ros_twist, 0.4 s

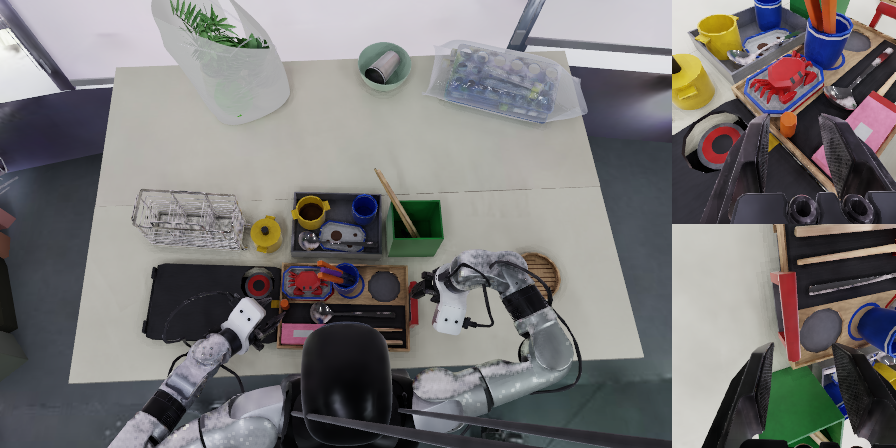R 209 -162 130, 0 36 -93, 13 92 36, 39. L 195 131 109, 60 -62 -50, -72 -70 1, 34. Camera -26 20 1103, 37 -1 -93, -3 -100 0

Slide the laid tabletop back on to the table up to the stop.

right_twist: {linear: {x: -0.004, y: -0.012, z: -0.009}, angular: {x: -0.08, y: -0.09, z: 0.14}}
right_gripper: {position: 0.040}
left_twist: {linear: {x: 0.000, y: 0.000, z: 0.000}, angular: {x: 0.00, y: 0.00, z: 0.00}}
left_gripper: {position: 0.034}
